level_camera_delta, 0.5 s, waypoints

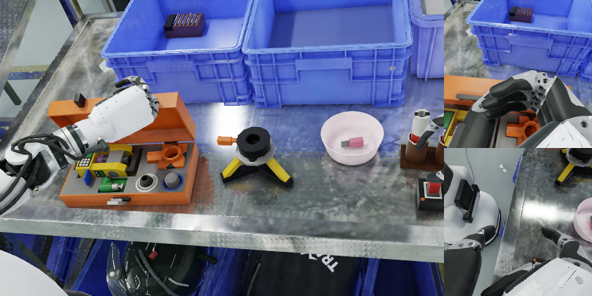R 191 544 430, -71 71 0, 0 0 100, 51, tips 14 91 191, 13 168 202, -3 112 149, -21 118 147, -39 122 154. L -264 535 663, 1 56 83, 100 0 -1, 12, tips 74 115 179, 66 155 184, 66 116 142, 83 113 134, 100 129 128. Camera 721, -14 72 67, 98 19 0

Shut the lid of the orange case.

R500500500500500500506t500500500i500500500 L491527426500496501492t500499500i500501500
